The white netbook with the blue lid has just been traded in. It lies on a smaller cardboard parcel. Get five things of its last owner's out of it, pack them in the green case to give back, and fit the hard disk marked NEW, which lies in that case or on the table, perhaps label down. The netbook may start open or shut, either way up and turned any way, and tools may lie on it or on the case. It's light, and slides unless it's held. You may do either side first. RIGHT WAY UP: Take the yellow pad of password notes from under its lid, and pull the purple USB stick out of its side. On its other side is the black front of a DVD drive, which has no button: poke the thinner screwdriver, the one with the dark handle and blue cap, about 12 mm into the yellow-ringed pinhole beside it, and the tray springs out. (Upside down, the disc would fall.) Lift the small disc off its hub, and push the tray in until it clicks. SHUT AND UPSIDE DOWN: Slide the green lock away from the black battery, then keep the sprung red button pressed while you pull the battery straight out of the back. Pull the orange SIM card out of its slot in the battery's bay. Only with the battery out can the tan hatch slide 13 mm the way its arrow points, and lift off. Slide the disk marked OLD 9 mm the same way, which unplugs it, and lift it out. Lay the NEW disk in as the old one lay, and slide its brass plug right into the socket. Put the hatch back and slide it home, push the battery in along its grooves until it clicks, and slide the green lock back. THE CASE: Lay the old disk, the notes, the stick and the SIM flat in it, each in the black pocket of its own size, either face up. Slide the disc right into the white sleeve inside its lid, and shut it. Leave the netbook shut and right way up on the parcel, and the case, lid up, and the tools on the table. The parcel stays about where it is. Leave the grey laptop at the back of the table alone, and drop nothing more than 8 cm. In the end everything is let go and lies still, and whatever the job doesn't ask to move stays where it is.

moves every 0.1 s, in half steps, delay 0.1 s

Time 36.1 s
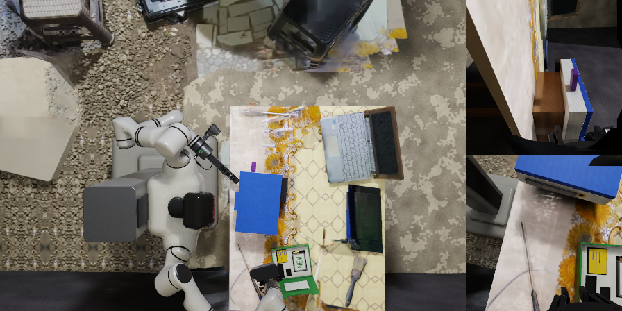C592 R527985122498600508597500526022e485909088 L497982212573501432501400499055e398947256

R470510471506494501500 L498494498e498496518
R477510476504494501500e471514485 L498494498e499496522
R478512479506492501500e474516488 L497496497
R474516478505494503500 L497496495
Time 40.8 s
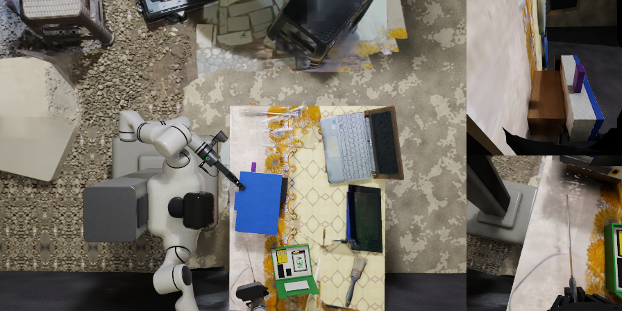C592 R516990110499599517597497522012e468912079 L504981205573500432500400500035e400949262

R510488500501516496490
R512486503501520494490
R512484501499520494490
R510486500499520496490
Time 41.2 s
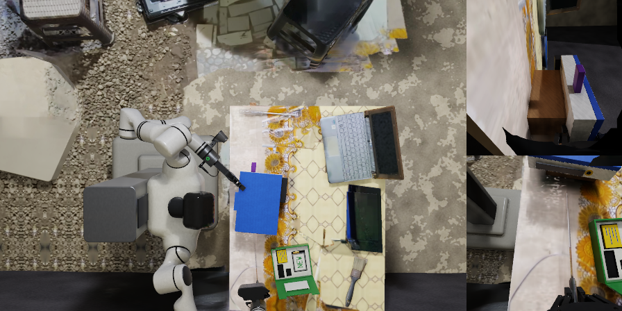C592 R518987110504598517600495508012e465910078 L504981205573500431500400500035e401949264

R512486501501518494490e490502498
R510486500501518494490e488504497
R506490501501516496490
R504496501500506498490
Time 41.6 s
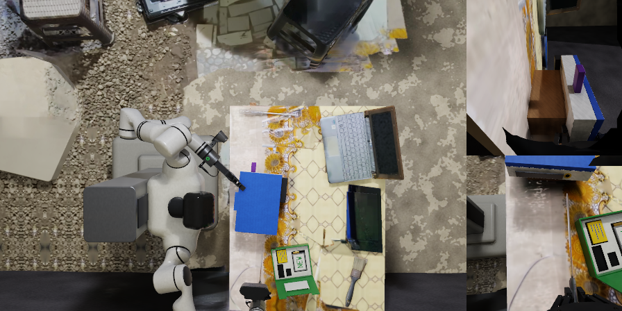C592 R519984111509598517600492494012e464910078 L504981205573500431500400500035e401949264

R504498499 Le500498510
R504498499 Le500498510
hold
hold
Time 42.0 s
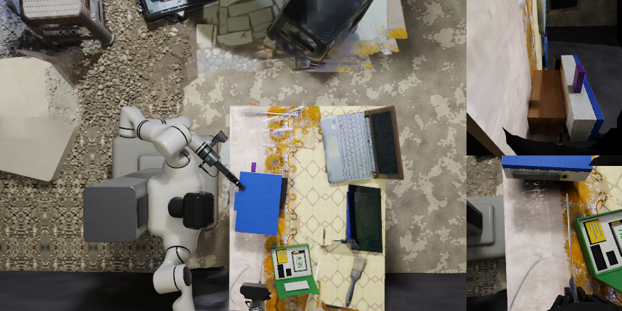C592 R519984111510598517599492493012e463910078 L504981205573500431500400500035e401949265

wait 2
R501494521
R501490539500498500490
R499494531
R499498520
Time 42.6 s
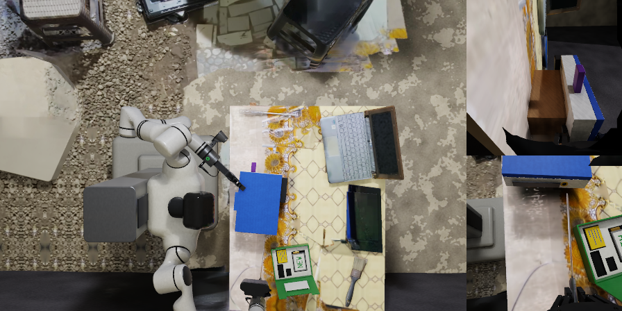C592 R520983114510598517599491493012e465909078 L504981205573500431500400500035e401949265

R500500518
R502500519
R502500517
R501504513
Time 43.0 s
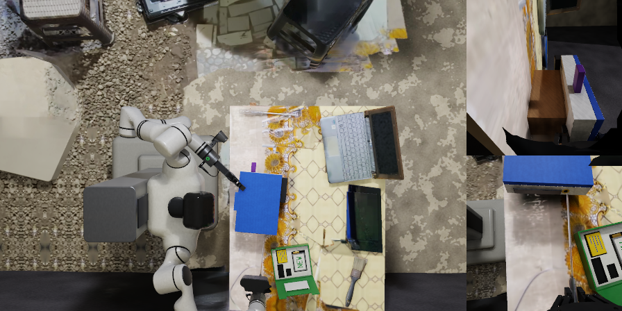C592 R520983118510598517599491493012e467910079 L504981205573500431500400500035e401949265

R502508511
R500510508
R502508511
R501504513
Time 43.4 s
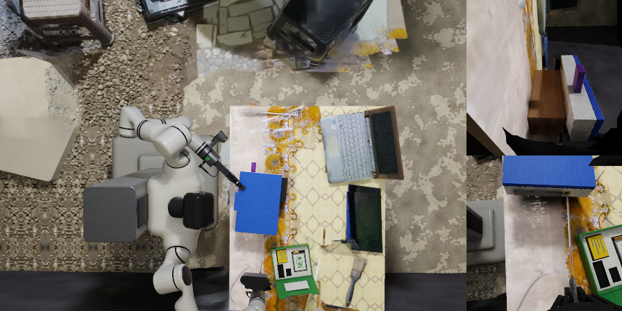C592 R520984120509598517599492493012e468910079 L504981205573500431500400500035e401949265

R503502515
R502498517
R501498521
R502498519
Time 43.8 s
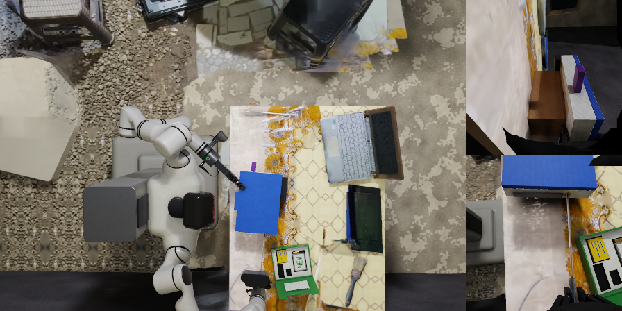C592 R520984121509598516599492493012e469911079 L504981206573500432500400500035e401949265

R502500511
R499500506
R499500504
R499500504
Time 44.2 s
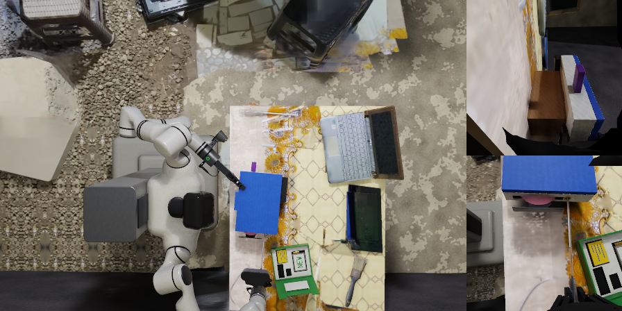C592 R520984123510598516599491493012e470911080 L504981206573500432500400500035e401949265

hold
hold
hold
hold
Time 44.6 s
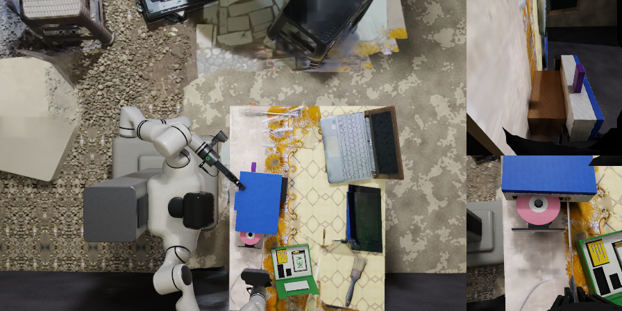C592 R520984123510598516599491493012e470911080 L504981206573500432500400500035e401949265

hold
hold
hold
hold
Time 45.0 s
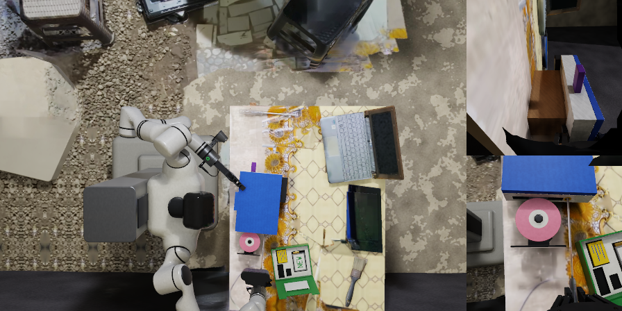C592 R520984123510598517599491494012e470911080 L504981206573500432500400500035e401949265

hold
hold
hold
R498498481
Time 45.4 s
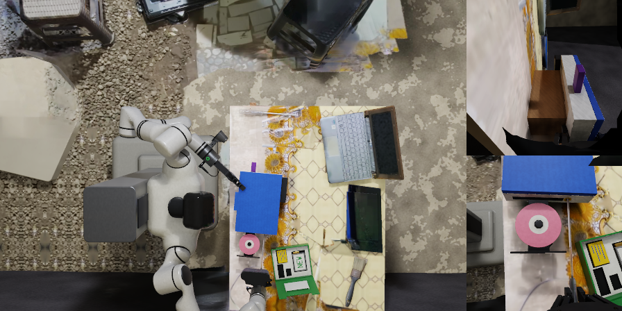C592 R520984123510598517599491494012e470911080 L504981205573500432500400500035e401949265

R496498462
R494510437
R495520425497504503490
R494520437497504505490
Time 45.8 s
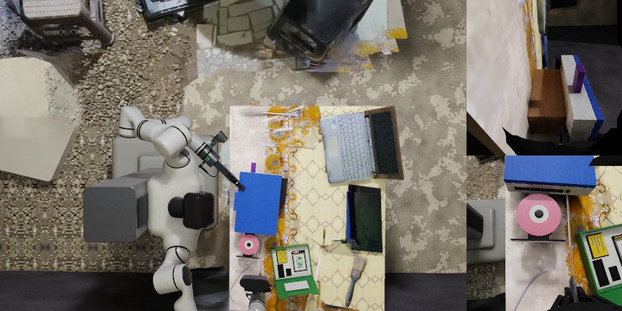C592 R520985116509598518600492495012e466911078 L504981205573500431500400500035e401949265

R497532448498502510490
R497548450499502512490
R499554459500502510490
R498552471499502506490
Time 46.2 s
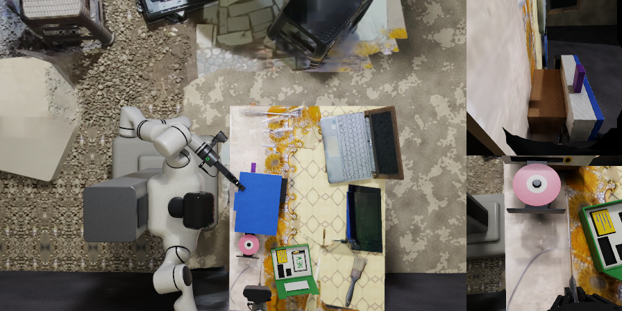C592 R519991107504598518600497495012e466913079 L504981205573500431500400500035e401949265

R501542486
R500532492
R498518491500500502514
R496508491500500502510
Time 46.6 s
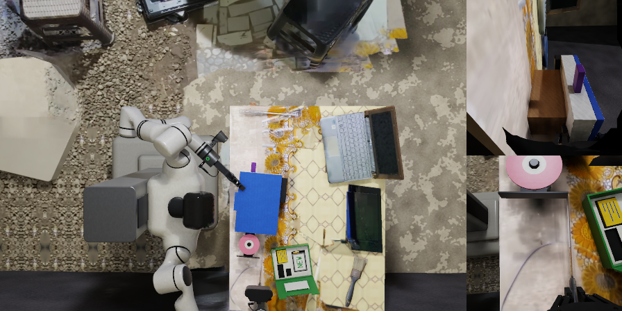C592 R520999105502598518600499495012e467917079 L504981205573500431500400500035e401949265

R498502491498502502508
R497500493
R497502493
R498502491
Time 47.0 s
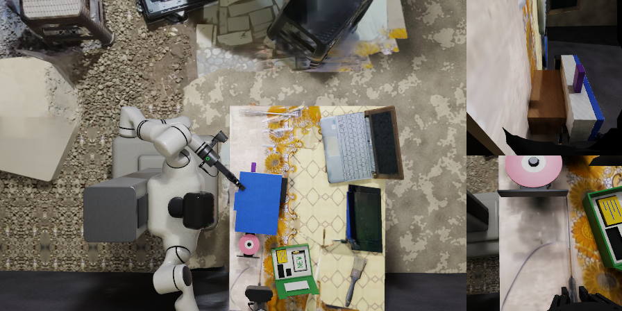C592 R520999105501598518600500494021e467918080 L504981205573500431500400500035e401949265

R497488487
R497474487
R489466495503498486500
R476466505508494475500
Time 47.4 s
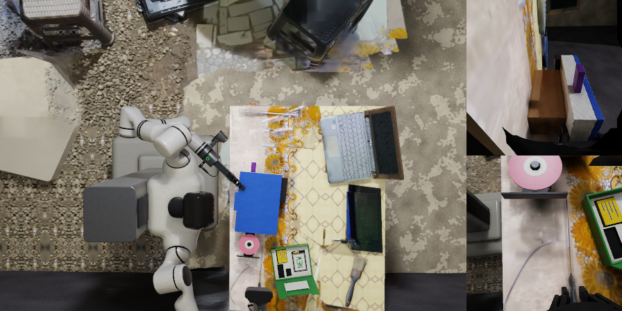C592 R520996105503598519600498495021e464916079 L504981205573500431500400500035e401949265

R458486503509496471500
R457498507509496469500
R453504510509498469500e363534514
R456502515511498468500e366544531
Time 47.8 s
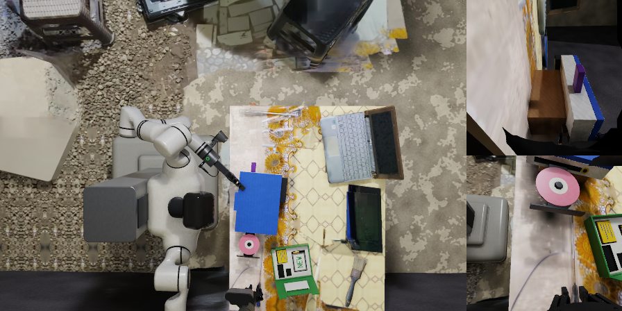C592 R514991109524593527597475501021e442917077 L504981205573500431500400500035e401949265

R457504519511498468500
R458502523511500468500
R458500529512500466500
R458498531511502468500
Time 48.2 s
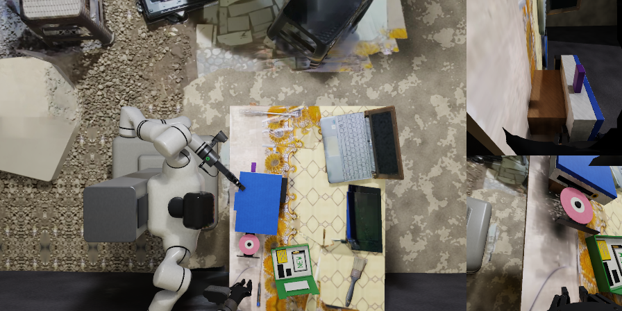C592 R507990115545582536587451503021e417926088 L504981205573500431500400500035e401949265

R458496540511504468500
R461494544512504466500
R462492551510506465500
R461492555510508467500
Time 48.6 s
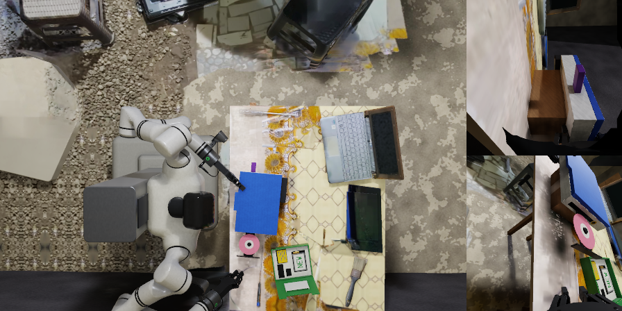C592 R500988125563565542571430501021e399934110 L504981205573500431500400500035e401949265

R474496535508506481500
R476498532506508481500
R473494547503504470500
R478498534506506483500
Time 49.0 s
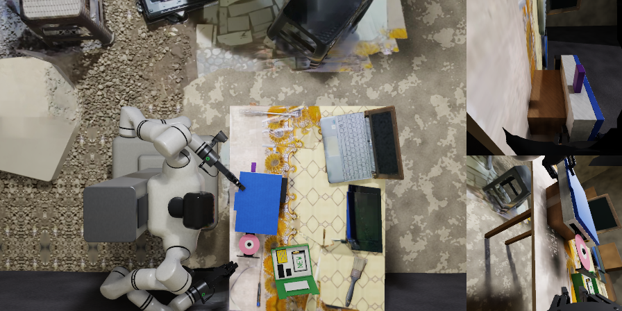C592 R495986134576549543555417498021e393938132 L504981205573500431500400500035e401949265

R488496526504508481500
R486496534500506471500
R488500526504506482500
R498498518501506480500e500492527
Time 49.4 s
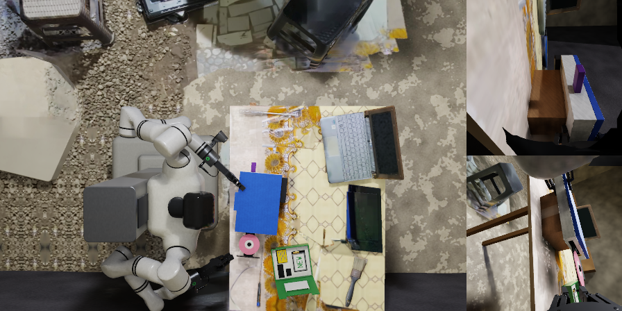C592 R492985141584535542541409495021e394940147 L504981205573500431500400500035e401949265

R501496523496506472500e502494525
R496504516500506484500
R506500512498506483500
R509500512494506480500e506506510
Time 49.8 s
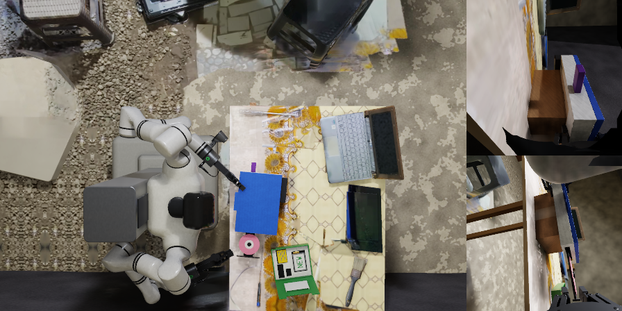C592 R493983144590520538524403496021e395941153 L504981205573500431500400500035e401949265

R509498514496506481500e504504501
R501504504500504492500
R503504507500504492500
R508500512495504485500e504508493
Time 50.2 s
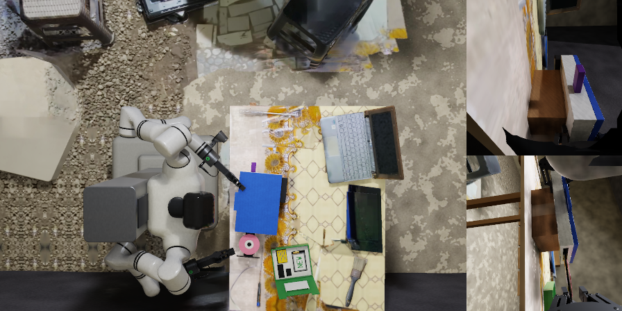C592 R495983146593511534513401497021e396942154 L504981205573500431500400500035e401949265

R509500514496504483500e503510486
R506502510497502485500
R503502507500500492500
R501502504
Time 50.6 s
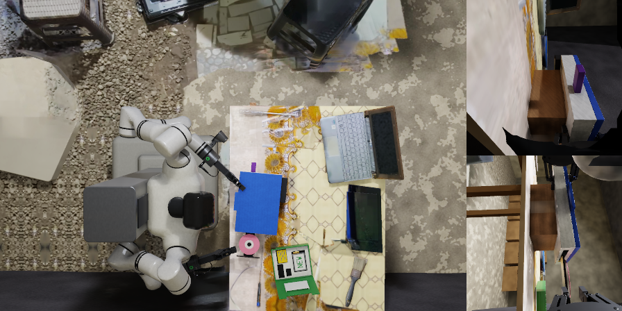C592 R497982148595500531500400500021e397944153 L504981205573500431500400500035e401949265

R498504502
R497504503
R497504503
R497504503
R497504503
R497504503
R497504503
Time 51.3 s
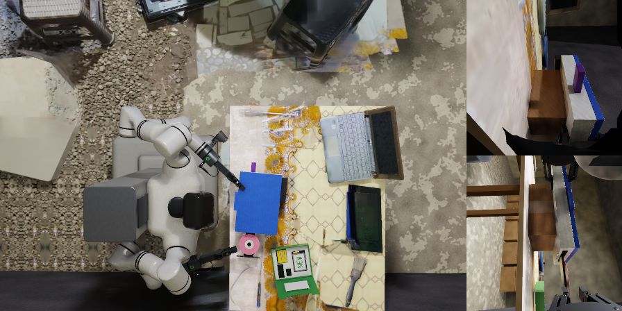C592 R497982148595499531499400500021e398945153 L504981205573500431500400500035e401949265

hold
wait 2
R517502506
R536502512
R540500513
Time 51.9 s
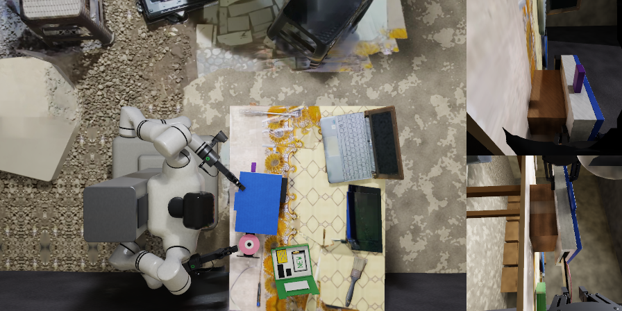C592 R499982149595500531500400500021e398945153 L504981205573500431500400500035e401949265

R533500510e494500480
R517498506500500500494e489494477
R504500501500500502494
R500500498498500500489
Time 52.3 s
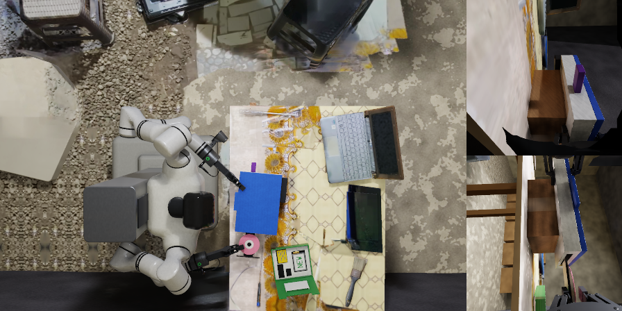C592 R504982151595500531500400500020e398946152 L504981205573500431500400500035e401949265

R500502500500500500491
R500502500500500500493
R500500500500500500495
hold
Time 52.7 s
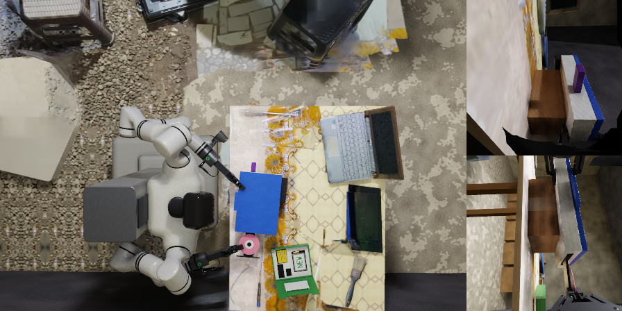C592 R504982150595500531500400500005e398945152 L504981205573500431500400500035e401949265

hold
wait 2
R500496500
R500492500
R500482500
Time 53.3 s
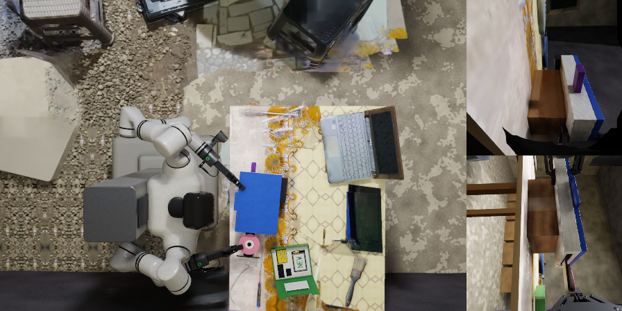C592 R504982151595500531500400500001e398945151 L504981205573500431500400500035e401949265

R500474498e475474474
R518460467502498511500e463460438
R532450433503496523500
R539458429501494525500
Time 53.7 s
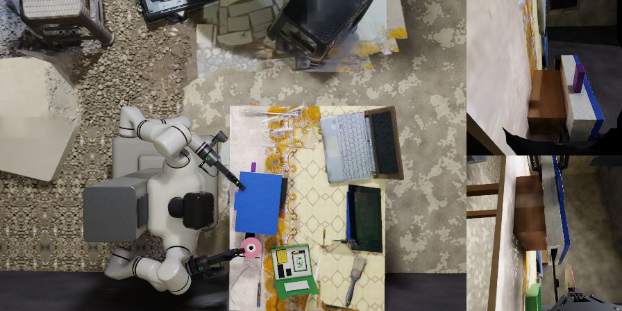C592 R506976148595502531503400498001e394941147 L504981205573500431500400500035e401949265

R537478437499496524500
R537482447501494523500
R524486467499494514500
R528486467500496516500
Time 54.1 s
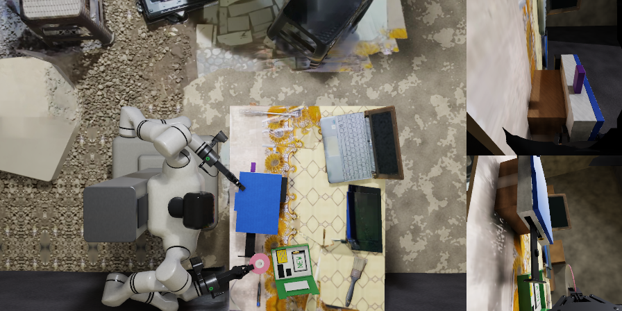C592 R514969135592517534520402495001e391934125 L504981205573500431500400500035e401949265

R540480460505498524500
R543478456503496523500
R546476468506498526500e556426388
R554472471510504529500e576404390
